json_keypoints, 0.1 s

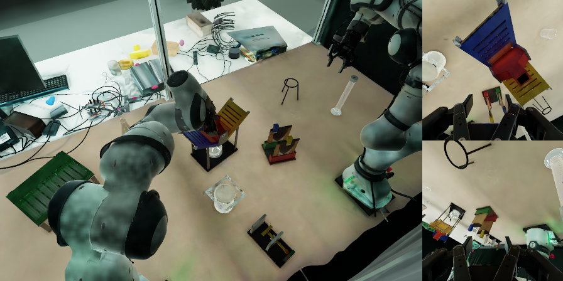R 445 -675 321, -26 66 -71, -71 -63 -32, 62. L 405 24 330, 4 -43 -90, 87 -42 24, 63. Camera -189 381 1154, 52 -29 -80, -49 -87 0
{"right": {"points": [475.7, -753.9, 406.6, 474.1, -649.5, 334.6, 415.7, -700.8, 308.2]}, "left": {"points": [399.8, 76.1, 438.6, 441.4, 7.0, 340.5, 369.0, 42.0, 320.2]}}

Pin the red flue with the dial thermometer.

{"right": {"points": [470.7, -794.0, 401.7, 464.9, -692.9, 325.3, 402.2, -743.4, 307.7]}, "left": {"points": [381.7, 101.4, 437.6, 427.8, 29.0, 344.2, 352.3, 54.3, 323.6]}}
